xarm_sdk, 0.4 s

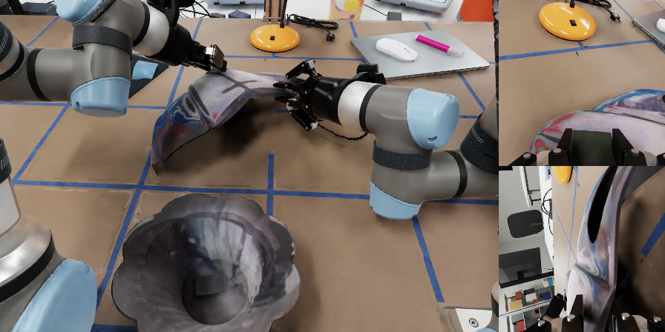R 507 -14 87, 67 66 -34, -33 -15 -93, 22. L 578 127 97, 57 -49 -66, -43 -86 27, 38. Camera -68 11 481, 68 5 -73, 6 -100 -1
right.set_servo_cartesian([506.6, -14.2, 86.7, -110.3, 6.7, -48.1])
right.set_gripper_position(212)
left.set_servo_cartesian([578.5, 127.0, 97.0, 158.0, -44.6, -10.6])
left.set_gripper_position(365)

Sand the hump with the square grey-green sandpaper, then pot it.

right.set_servo_cartesian([505.8, -15.1, 84.7, -110.6, 6.8, -48.2])
right.set_gripper_position(3)
left.set_servo_cartesian([593.3, 139.6, 90.4, 152.9, -41.2, -6.8])
left.set_gripper_position(3)
